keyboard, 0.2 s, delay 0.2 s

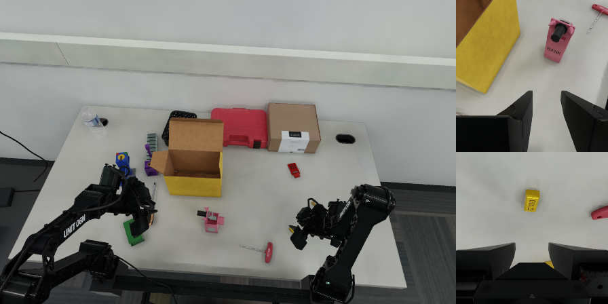R 288 1060 367, -50 75 43, -67 -2 -74, 43. L -237 898 361, 60 77 23, 36 0 -93, 24. Camera 1136, 2 84 55, 100 -2 0

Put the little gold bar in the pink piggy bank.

R> d6 f5 s4 i1 e1 x1
